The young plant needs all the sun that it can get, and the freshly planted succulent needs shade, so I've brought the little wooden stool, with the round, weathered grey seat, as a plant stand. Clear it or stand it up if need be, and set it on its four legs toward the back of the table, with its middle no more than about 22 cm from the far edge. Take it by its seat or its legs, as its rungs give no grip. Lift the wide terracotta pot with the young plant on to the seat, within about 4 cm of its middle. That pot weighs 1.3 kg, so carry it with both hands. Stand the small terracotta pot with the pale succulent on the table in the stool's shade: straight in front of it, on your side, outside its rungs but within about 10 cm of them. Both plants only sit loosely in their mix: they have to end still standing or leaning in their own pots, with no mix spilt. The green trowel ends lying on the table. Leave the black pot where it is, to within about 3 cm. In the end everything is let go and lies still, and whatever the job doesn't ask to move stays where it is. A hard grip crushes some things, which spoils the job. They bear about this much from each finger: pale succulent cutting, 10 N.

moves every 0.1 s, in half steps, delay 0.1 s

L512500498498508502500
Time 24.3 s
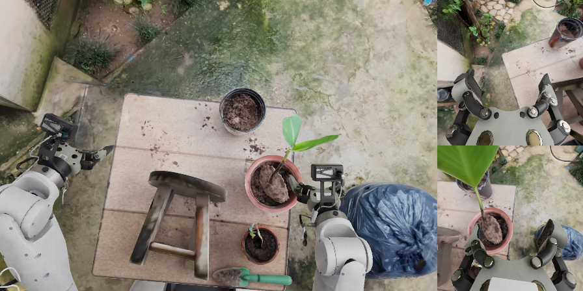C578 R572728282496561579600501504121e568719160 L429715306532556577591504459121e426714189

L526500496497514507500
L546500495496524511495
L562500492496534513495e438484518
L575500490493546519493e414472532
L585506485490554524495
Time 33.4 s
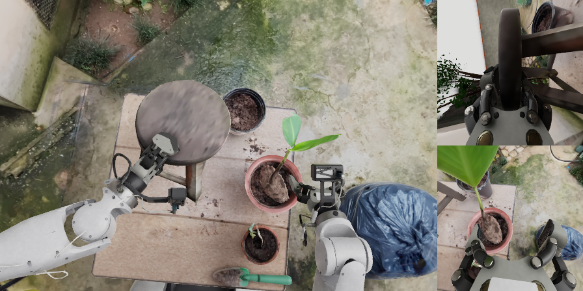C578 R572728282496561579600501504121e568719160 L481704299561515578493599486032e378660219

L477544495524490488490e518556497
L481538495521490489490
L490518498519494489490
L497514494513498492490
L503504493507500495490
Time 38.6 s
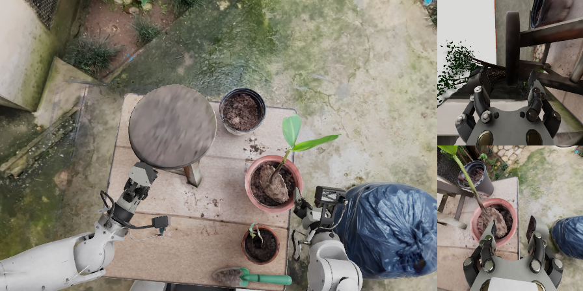C578 R570740271495556583597523490062e557715143 L468721284553498585504600499079e379671213

R493532471499526533481 L547516464467492473492e513534490
R495522479498524527490 L567518475461490468492
R496510488499518520491 L584516483458490464489
R499506492500512514495 L591518486455488460493
R499502496501506506500 L595518485453488461491
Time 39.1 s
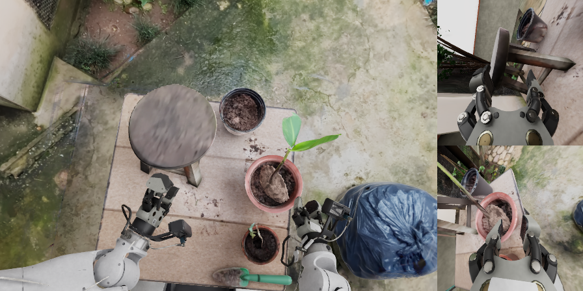C578 R569745266498555583585545472037e545712138 L481728277546515587531589468068e384680213

L593516486453488461494e555568500
Re515500494 L591514488453486461491e559570489
Re517502493 L589518488453486461494
L582520493457484460491
L575520501459482460494
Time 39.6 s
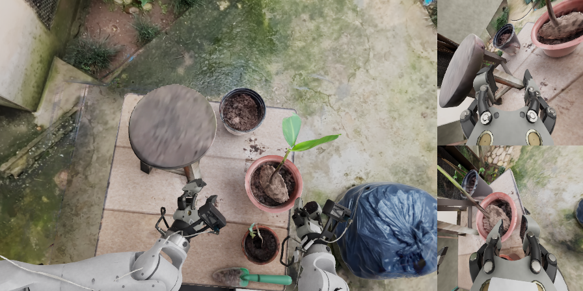C578 R569746265499555583583547470036e546712137 L504734274545537581563552442055e399695213

L565522504459480460492e565558460
L558520509461478459495e566558445
L547526513459474460493
L541526518459470460495
L536524521461470459493e573540438
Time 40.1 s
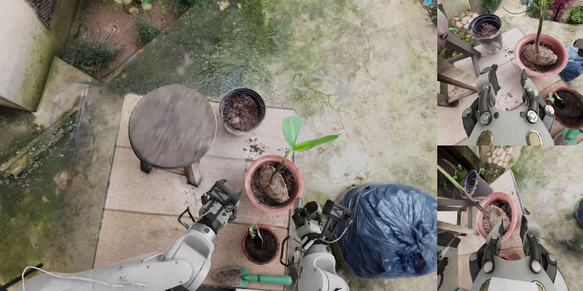C578 R569746265499555584583547470036e546712137 L520740275546549574584502446044e415708205

L535524519463472459495e576534431
L525524516466474465495
L522520513474480474500
L516514510481486483500
L511510506486490488500e536506472
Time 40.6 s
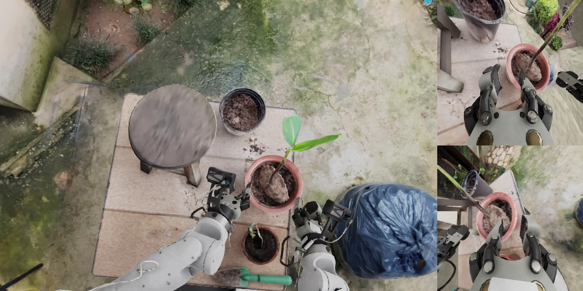C578 R569746265499555584583547470036e546712137 L528745278547555569588463470036e430714194

L505504505495494493500e523504478
L500504502
L498504500
hold
hold
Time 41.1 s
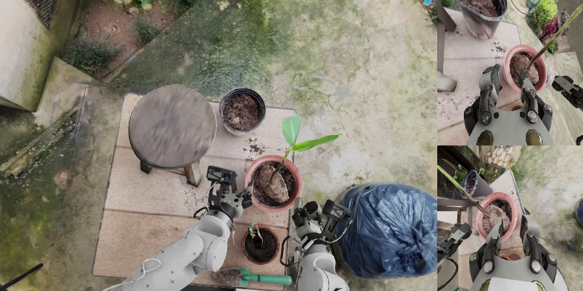C578 R569746265499555584583547470036e546712138 L529746279547555569587458474036e435715191

R501510508 L505512507
R502520516 L510522513
R500536528 L516534524
R500544536 L521540531
R499536533 L516534526
R500524524 L511524521
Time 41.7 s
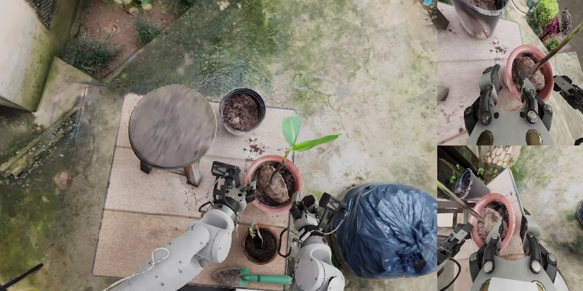C578 R569753271499555584583547470036e547714142 L533753283547555569587458474036e439715193

R500512512500500500464 L506510511500500500463
R501506504500500500464 L501502506500500500463
R500502502500500500478 L500498502500500500477
R506504499498500498485 L496500503500498502486
R506504499498500498485 L496500503500498502486
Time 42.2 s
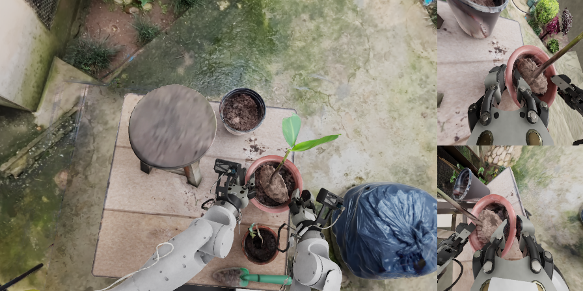C578 R568754273498555584583547471016e547715145 L535755285548556568587457474014e441715194

R506504499498502500485 L497500505500500502486
R506494499 L497490505
R506482499 L496480503
R506462499 L497460505
R507444503 L499442508
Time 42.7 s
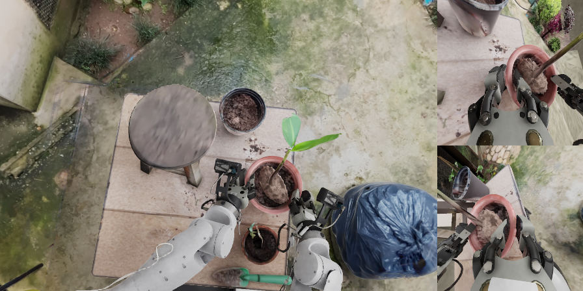C578 R568754272498557582583547470015e547715145 L534755284547558567587458475014e441715194

R509444507506500497490 L500442512506498497490e504500499
R507458507506500497490 L500456510506498497490e505500495
R507474505 L497472509
R507482505 L500480510
R507488503 L500486510
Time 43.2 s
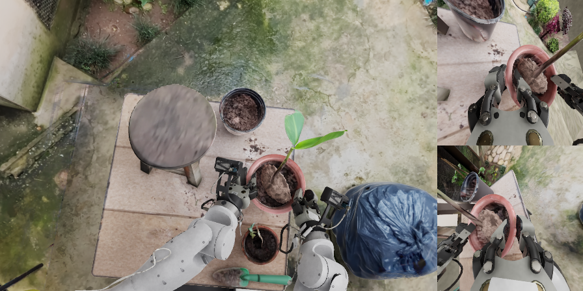C578 R568747272498556583583547470015e547715145 L534747284547557567587458475014e441715194

R507488503 L498486510
R507488503 L497486509
R507488503 L499486508
R507488505 L500486510
R507488505 L498486510
R504478512 L495476517
R501470520 L492468524
R495452535 L485450537506496499490
R492442542504498497490 L483440545506496499490
R488426554506496497490 L478424556506496499490
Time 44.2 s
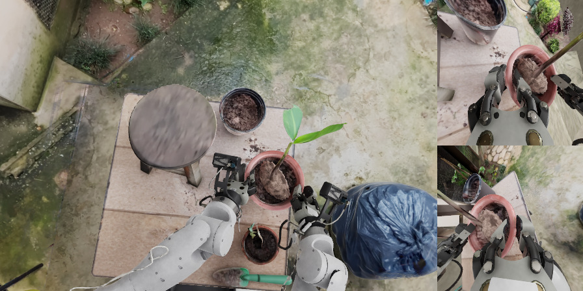C578 R567743276497557582583547470015e548716149 L533744287546558567587458476014e440714197

R483416563506496497490 L473414563506494499490e509494533
R480410568506498497490 L470408569508494497490e513492532
R482408568506498497490 L472408567506494497490
R480408570508496499490 L470408567506494497490
R478408570508496499490 L470406569508494499490
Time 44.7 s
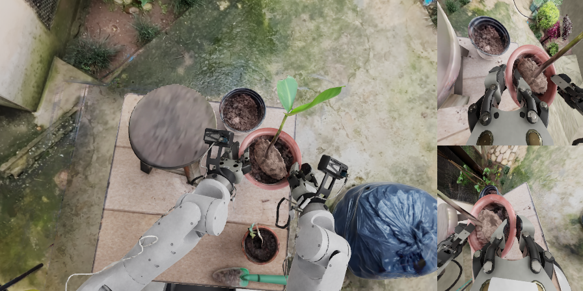C578 R561727290495557582584547473015e550719167 L527727300544558568588458478014e442712206

R478410568506496499490 L470408567506494499490e517482544
R478410568506496499490 L470408565506494499490e521482541
R480410568506496497490 L470410565506492497490
R480410566506498497490 L470410565506494497490
R475416561506498499490 L464414558506494497490
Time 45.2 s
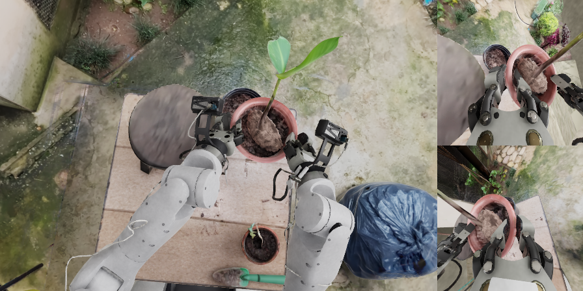C578 R554708305491557582585547476015e552716189 L520709314542558570589458482014e444707218

R468422556506496499490e518470576 L458420553506494499490
R456436541504494497490e515472560 L445436537506492499490e499486522
R448444530504494497490 L437444526506492499490e495496509
R434458516504492497490 L423458510504490497490
R422468508504492499490 L411468500504490499490
